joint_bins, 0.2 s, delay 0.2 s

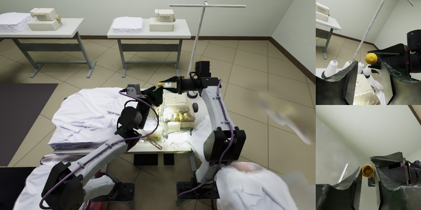R joints 1 98 100 -46 -70 92, 367 -35 381, 24 94 -23, -70 0 -71, 22. L joints -37 68 46 44 -15 -23, 344 -8 384, 87 -33 37, -47 -75 45, 40. Camera -117 5 829, 63 -3 -77, -2 -100 2

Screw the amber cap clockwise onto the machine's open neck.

128 128 128 128 128 128 0 127 129 129 128 127 128 117
